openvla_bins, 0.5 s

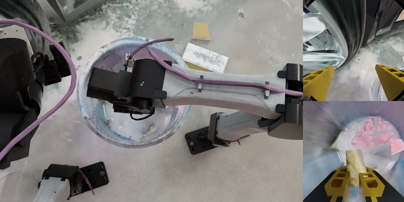R -58 3 670, -20 10 98, 98 10 19, 10. L -253 -101 545, -24 -61 75, 96 -29 8, 94. Camera 796, 1 -26 -96

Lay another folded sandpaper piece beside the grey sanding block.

162 93 66 140 107 164 0 128 128 128 128 128 128 255
